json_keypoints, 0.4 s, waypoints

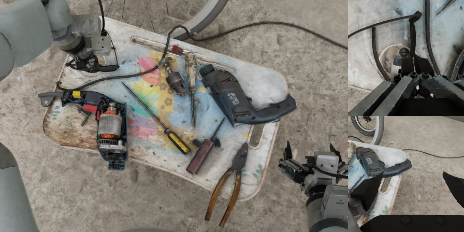R 421 -205 178, 81 14 -57, 17 -99 0, 92. L 540 348 21, 5 -20 -98, -97 -26 1, 5. Camera 115 31 1223, 27 7 -96, 24 -97 0
{"right": {"points": [324.3, -221.0, 246.5, 411.8, -149.4, 177.5, 430.5, -260.1, 177.7]}, "left": {"points": [534.2, 371.3, 138.4, 527.8, 344.5, 21.0, 551.8, 351.0, 20.8]}}

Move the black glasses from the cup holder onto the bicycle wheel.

{"left": {"points": [533.9, 372.5, 144.9, 529.9, 346.1, 27.4, 549.2, 351.4, 27.3]}}
